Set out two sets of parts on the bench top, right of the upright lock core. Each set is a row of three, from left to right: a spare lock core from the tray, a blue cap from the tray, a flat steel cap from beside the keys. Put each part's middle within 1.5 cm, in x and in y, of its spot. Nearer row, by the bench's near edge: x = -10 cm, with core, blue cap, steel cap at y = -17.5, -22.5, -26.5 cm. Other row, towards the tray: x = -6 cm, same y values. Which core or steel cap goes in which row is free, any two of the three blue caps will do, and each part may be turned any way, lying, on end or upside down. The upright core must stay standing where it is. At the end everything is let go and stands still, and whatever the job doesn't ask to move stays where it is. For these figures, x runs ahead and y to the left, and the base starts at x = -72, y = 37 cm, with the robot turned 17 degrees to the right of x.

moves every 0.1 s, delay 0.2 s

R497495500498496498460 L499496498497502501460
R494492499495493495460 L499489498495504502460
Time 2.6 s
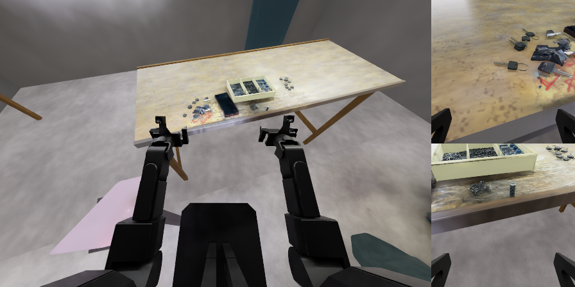C560 R564613338501537593600500499099e574609218 L453611336504536593600497497099e439610216

R491480501495489492460 L495477497495505504460
R488472504496485490460 L494471497494506504460
R485470504496484490475 L494466499495507504473
R484473503495485490492 L493465499496507505490
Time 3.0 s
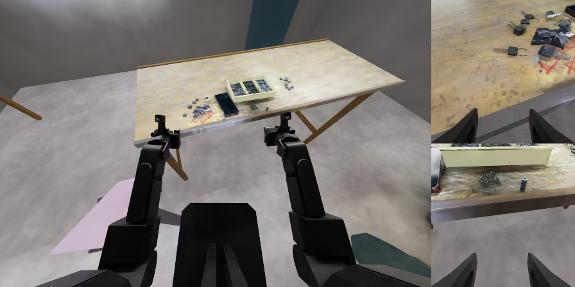C560 R561611337494546588599493510040e579609220 L453612333507549587600500492040e435609217

R480476502495485491500 L490469496495507505500
R480479502495484490500 L490471494494507505500
R479482502494484490500 L487473494495506506500
R479484502494485490500 L488475493495507505500
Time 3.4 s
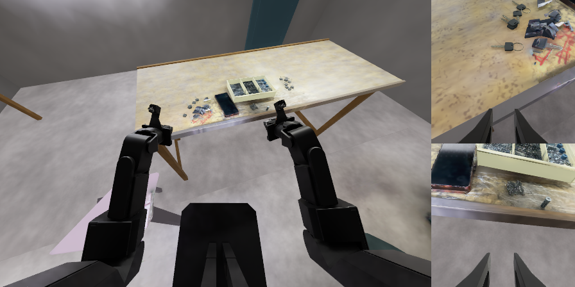C560 R555604337484555582594483530022e587606229 L451605330513560579598503482020e427607221

R476487503494485490500 L487479491494507505500
R475491501494484490500 L485480491494506505500
R476496502493485490500 L485483490493506505500
R479501502492486489500 L485485490494507506500e456472508
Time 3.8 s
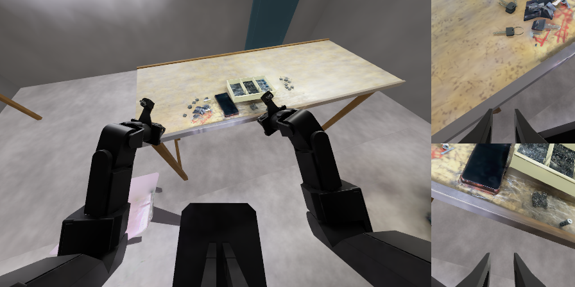C560 R544597337474567569580474554022e592601244 L445599324515573567595508470020e414601226

R478504503491485490500 L485488489494507505500e451466506
R478505503491486490500e510477539 L485492486492509508500
R479505504492486489500e510474541 L489494487492508506500
R482506503492485487500 L492494488492508504500e466466506
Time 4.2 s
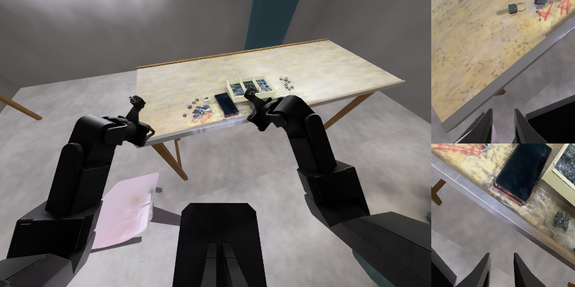C560 R533596337470577556562472573022e593596257 L437596318514582555591510461020e398590227

R481506503491487489500 L488494487491507505500e460457506
R478506503490487489500e499470540 L482494486491508509500
R472504502491485490500e503458547 L489495487492508505500
R479504504493485487500 L491498487491508504500e475462505
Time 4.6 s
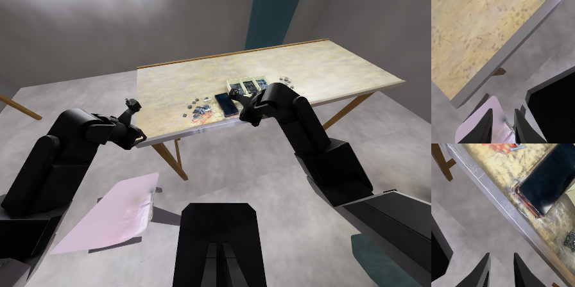C560 R527596337473586543544471585022e594588270 L432596312513590542587510452020e386579228

R488507505492487487500 L486498486490507506500e471453506
R485509504490487488500e491452540 L480496486491507509500
R483506505491487487500e484450540 L486498487491507505500
R483503507493487486500 L488501486490507504500e484461506
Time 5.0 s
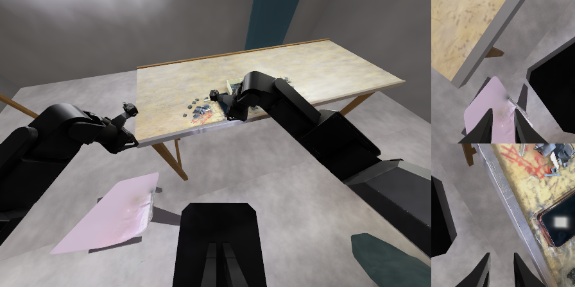C560 R513596336476594524516480597022e592570290 L426595305509596526579509440020e375562229

R487504504496493492500 L488499494494503504500e486462508
R487506502495494494500 L487496495495503505500
R490507500493492493500e482469519 L493499492493504502500
R490502507496493492500e478463521 L493500492494504502500e494475506
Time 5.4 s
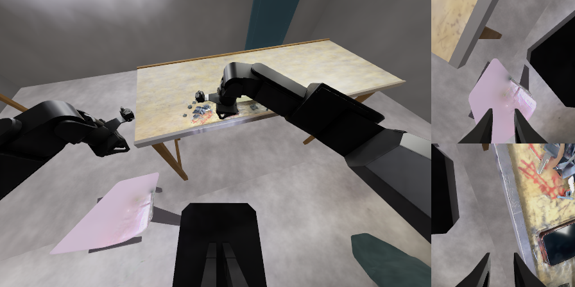C560 R505596337485598513497487599022e584555302 L421595299505599515574506433020e370548230

R495497508499496494500 L493498498497501502500e493472507
R495502503497498496500 L491497497497501503500
R496507500496496495500e486480509 L497499496497502501500
R493505501497496496500e483473511 L497500496496502501500
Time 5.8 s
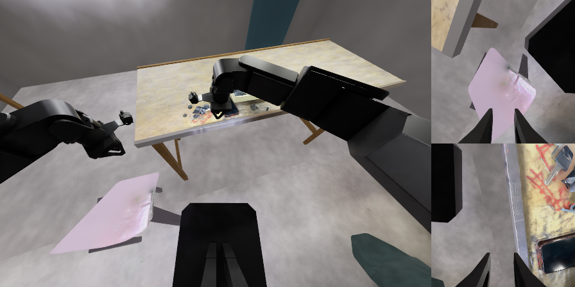C560 R501596338491599508488491599022e579546308 L419595296502600508571504430020e368541232

R497498506499496494500 L496499497496502501500e497479507
R496500504498497496500 L495498499497502501500e496474508
R495504502497497496500 L489496496497502503500
R496503501497498496500e484476507 L496499498
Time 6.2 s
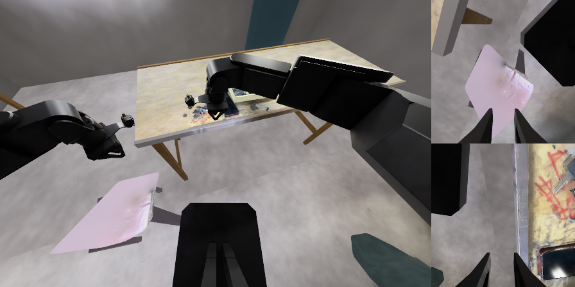C560 R499597337496600503481496598022e573538311 L419595294501600502568501427020e367537233

R499501504e489476506
R506497508503500496500
R503501504
R503503502
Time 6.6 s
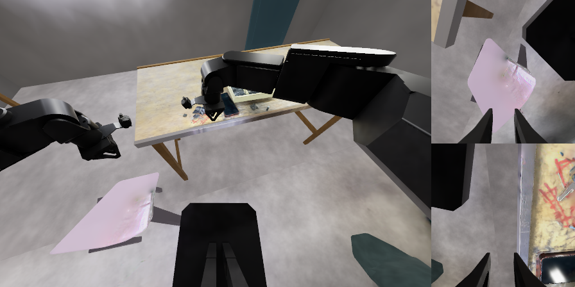C560 R497597337499600501477499597022e568532313 L417595294499600501567501426020e366532234

R503503501
R503503501
R501503500
R501502500
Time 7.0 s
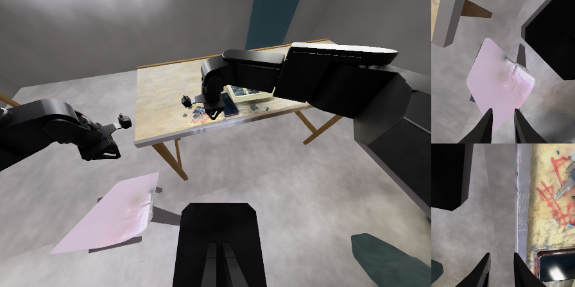C560 R497597338499600501477499597022e568532313 L417595293500600500567500426020e366532234

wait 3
B504496501
B507493501
B510489501
B513486501
B514485501
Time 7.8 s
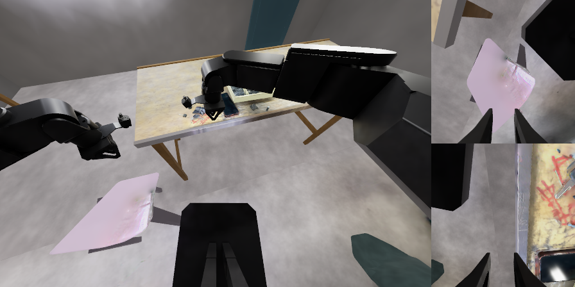C560 R497598338499600501478499597022e568532313 L417595294500600500568500426020e367532234

B514485501
B514485502
B514485502
B514485502
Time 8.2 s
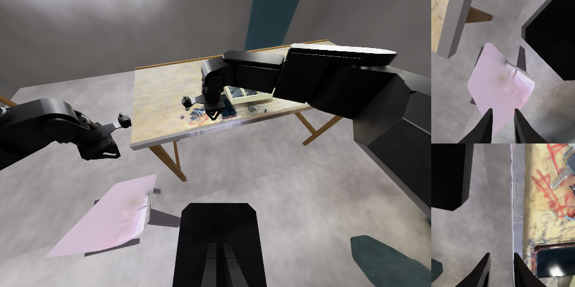C559 R495596338499600501478499597022e567530313 L415592294500600500568500426020e365530234

B514485502
B514485501
B514485501
B514485502
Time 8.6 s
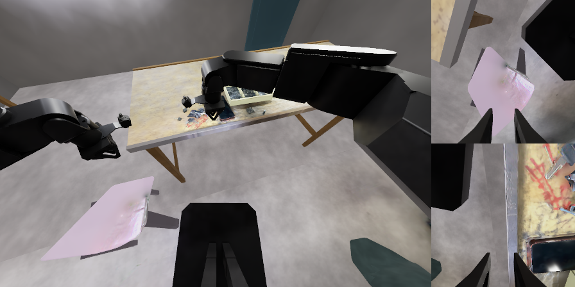C560 R496596338499600501476499597022e568531314 L416593293500600500569500427020e367531232

B514485502
B514485502
B514485502
B514485501
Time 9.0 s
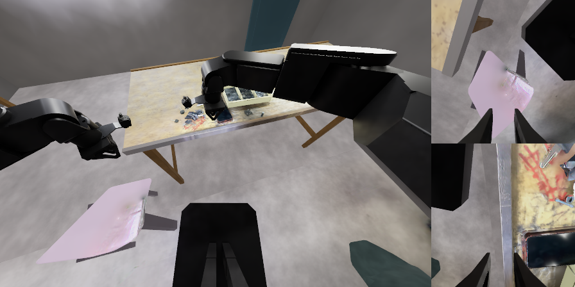C560 R498597339499600501477499597022e569531315 L417594295500600500568500426020e367531235

B514485501
B514485502
B514485502
B514485502
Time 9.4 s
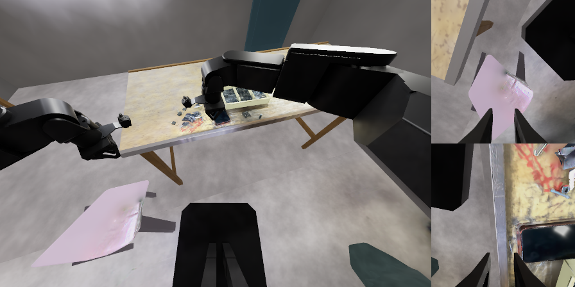C560 R499596337499600501477499597022e570530312 L418593292500600500568500427020e369530232

B514485501
B514485501
B514485502
B514485502
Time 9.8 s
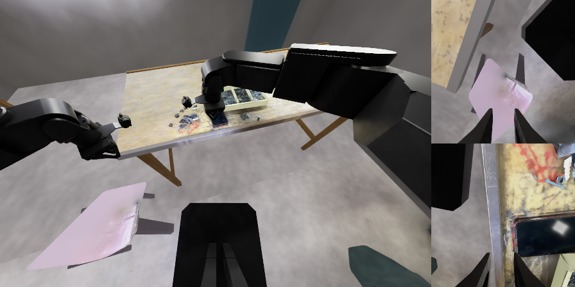C559 R496595340499600501477499597022e567529316 L416592295500600500568500427020e366529235

B514485502
B514485502
B514485502
B514485502
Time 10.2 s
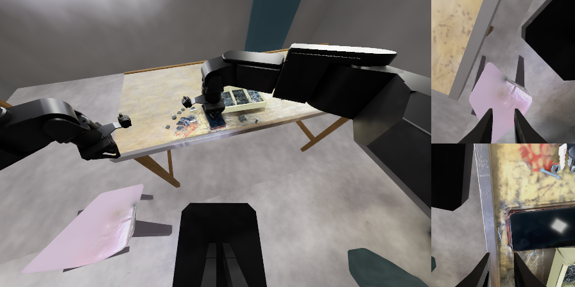C560 R499597339499600501476499597022e570531315 L419594294500600500568500427020e369531234

B514485501
B514485501
B514485502
B514484502
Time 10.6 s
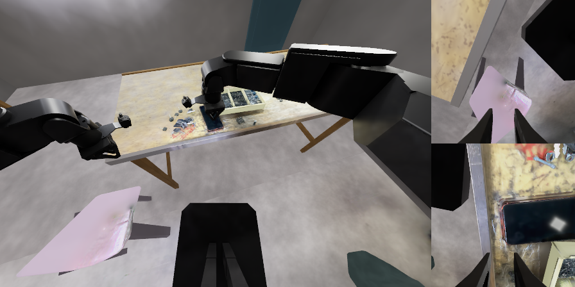C560 R497597334499600501478499597022e568531309 L417593290500600500568500426020e367531230

B514484502
B514485502
B514485501
B514485501
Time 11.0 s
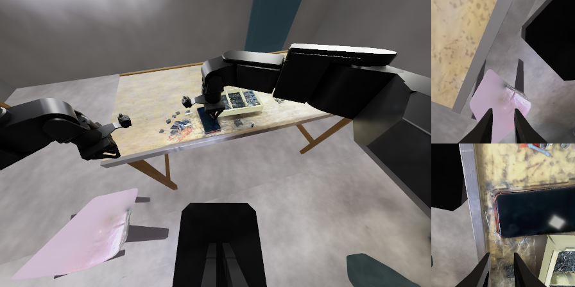C560 R500596336499600501478499598022e571530311 L419593292500600500567500426020e369530233

B514485502
B514485502
B514485502
B514485502
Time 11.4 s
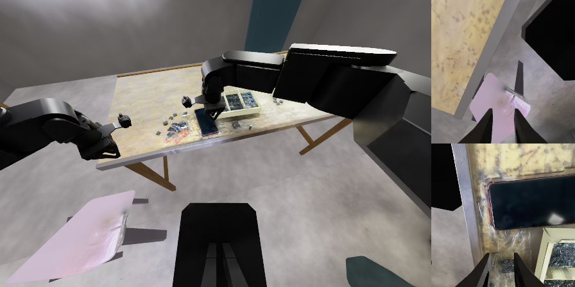C559 R494596339499600501477499597022e565531315 L414593294500600500568500427020e364531234

B514485501
B514485501
B514485502
B514485502
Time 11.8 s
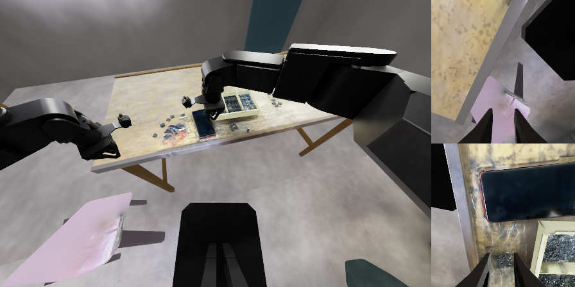C560 R496595335499600501477499597022e567529310 L415592291500600500568500426020e365529231

B514485502
B514485502
B514485501
B514485501
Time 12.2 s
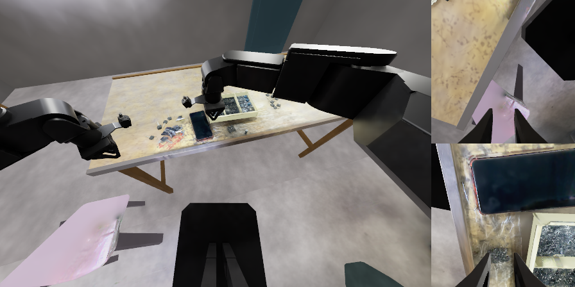C560 R500596339499600501477499597022e572530315 L420593294500600500568500427020e371530234

B514484502
B514484502
B514484502
B514485502
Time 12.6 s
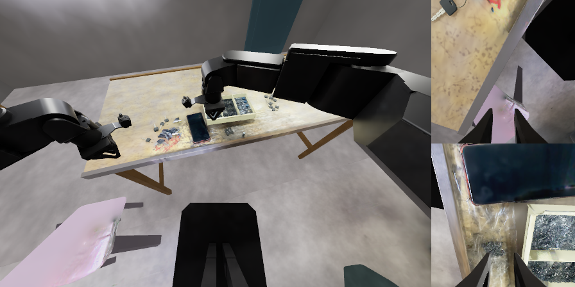C559 R501598333499600501477499597022e572532308 L421594289500600500568500426020e370532229

B514485501
B514485501
B514485502
B514485502
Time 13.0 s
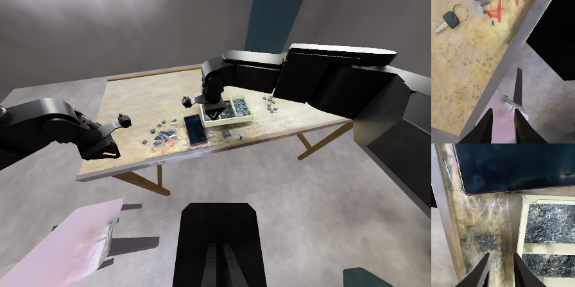C560 R497594336499600501477499597022e568529312 L417591292500600500568500426020e366529232

B514485502
B514485502
B514485502
B514485502
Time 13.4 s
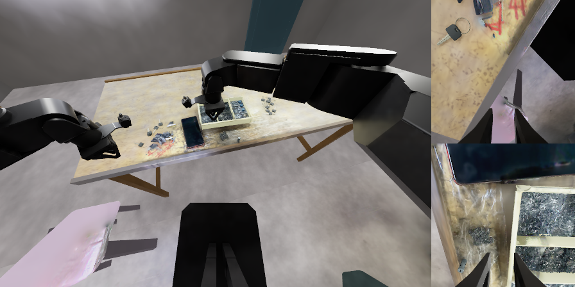C560 R497599338499600501478499597022e568533313 L417596294500600500568500426020e366533234

B514485501
B513485501
B513485502
B513485502
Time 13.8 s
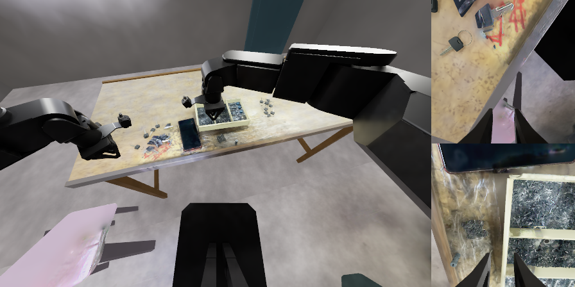C559 R500598340499600501478499597022e571532316 L420594296500600500568500426020e370532237

B514485502
B514485502
B514485501
B514485501
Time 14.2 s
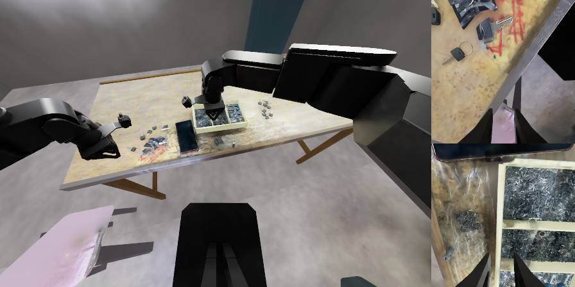C560 R497596338499600501477499597022e569531314 L417593294500600500568500426020e367531234

B514485502
B514485502
B514485502
B514485502
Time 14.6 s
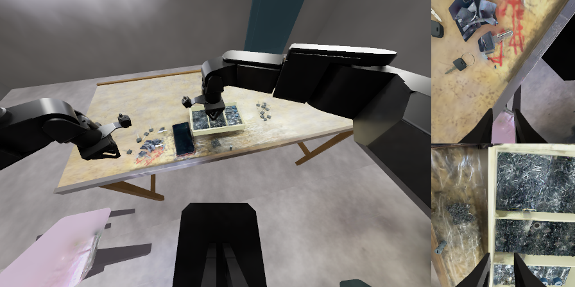C561 R498598336499600501477499597022e570532311 L418594292500600500568500426020e368532232

B514485501
B514485501
B514485502
B514484502
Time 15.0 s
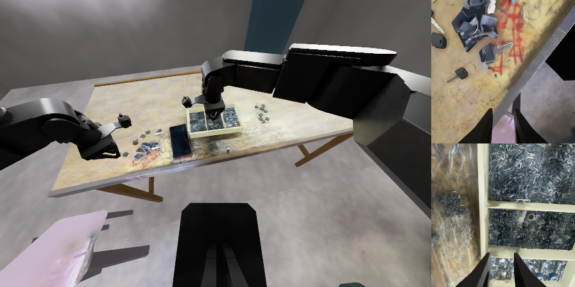C560 R499597339499600501477499597022e570532315 L419594295500600500568500427020e369532235

B514484502
B514484502
B514485502
B514485501
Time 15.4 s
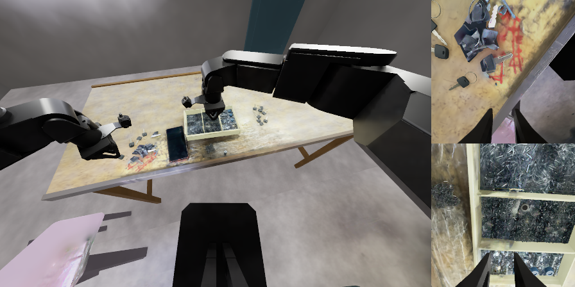C561 R497598340499600501476499597022e568532317 L417594295500600500569500427020e368532235

B514485501
B514485502
B514485502
B514485502
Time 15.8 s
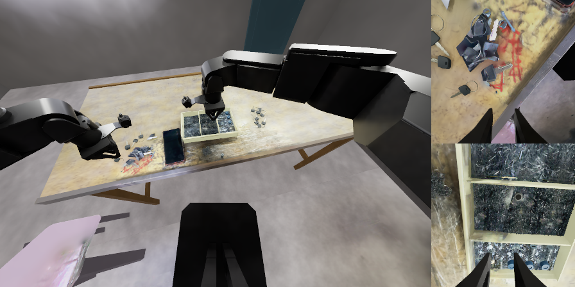C560 R496596340499600501477499597022e567531316 L416593296500600500568500427020e366531236

B514485502
B514485501
B514485501
B514485502
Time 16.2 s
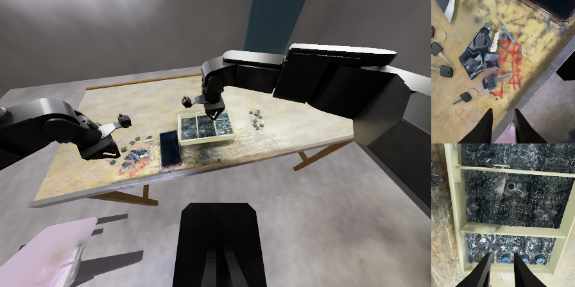C559 R502598339499600501477499597022e574532314 L422595295500600500568500426020e372532235

B514485502
B514485502
B514485502
B514485502
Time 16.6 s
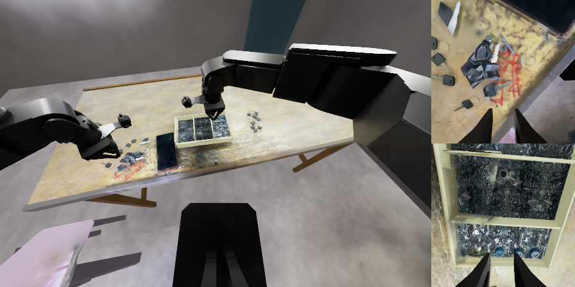C559 R498593340499600501478499598022e569527315 L417590296500600500567500426020e367527237

B513485501
B513485501
B513485502
B514485502
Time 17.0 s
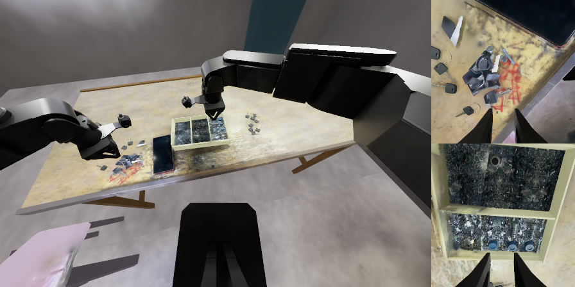C559 R497597338499600501477499597022e568532314 L417594294500600500568500426020e367532234

B514485502
B511488501
B507492500
B504495500
